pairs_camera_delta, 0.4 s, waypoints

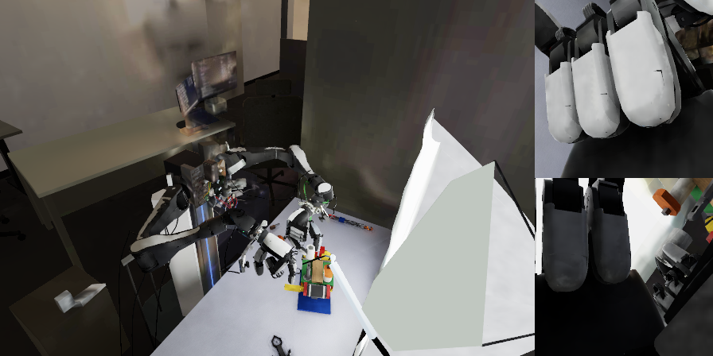R 25 324 1024, 16 83 54, -90 -10 42, 90, tips 28 132 76, 31 16 84, 22 77 10, 38 76 -3, 52 74 -17. L 153 256 1101, 24 97 -9, -93 20 -31, 28, tips 33 -96 74, 33 -41 76, 21 -71 12, 35 -70 -1, 51 -70 -13. Camera 1092, 0 -85 -53

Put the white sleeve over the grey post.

R: position x=+0 y=+0 z=+0 rotation rx=-0.1 ry=+0.0 rz=+0.1 grip=+5 thumb thumb_x=+0 thumb_y=+0 thumb_z=+0 index index_x=+0 index_y=+1 index_z=+0 middle middle_x=+0 middle_y=+0 middle_z=+0 | L: position x=-4 y=+5 z=+0 rotation rx=-0.5 ry=+0.3 rz=+0.6 grip=-28 ring ring_x=+0 ring_y=+0 ring_z=+0
